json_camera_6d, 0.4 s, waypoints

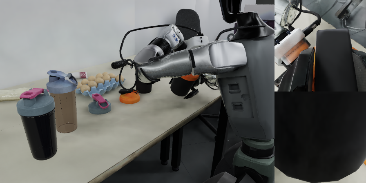R 166 -5 949, -72 44 -53, -66 -67 34, 82. L 217 -90 851, 65 52 56, -7 77 -63, 29. Camera 411, 0 -93 -37
{"right": {"position": [0.166, -0.005, 0.949], "rotation": [0.212, -0.594, -0.776, -0.656, -0.675, 0.337], "gripper": 0.082}, "left": {"position": [0.217, -0.090, 0.851], "rotation": [0.760, -0.368, -0.535, -0.074, 0.769, -0.634], "gripper": 0.029}}

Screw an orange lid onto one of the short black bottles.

{"right": {"position": [0.179, -0.012, 0.962], "rotation": [0.025, -0.574, -0.818, -0.515, -0.709, 0.482], "gripper": 0.082}, "left": {"position": [0.195, -0.093, 0.843], "rotation": [0.823, -0.520, -0.229, 0.281, 0.723, -0.631], "gripper": 0.000}}
